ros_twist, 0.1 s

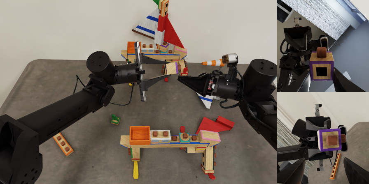R 372 -111 346, 29 96 -2, 72 -23 -65, 55. L 394 -68 361, 1 -98 18, 63 14 76, 31. Camera 6 11 716, 65 0 -76, 2 -100 1

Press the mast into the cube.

right_twist: {linear: {x: 0.016, y: 0.090, z: -0.034}, angular: {x: -0.16, y: 0.12, z: -0.16}}
right_gripper: {position: 0.056}
left_twist: {linear: {x: 0.043, y: 0.050, z: -0.010}, angular: {x: 0.12, y: -0.02, z: 0.26}}
left_gripper: {position: 0.000}
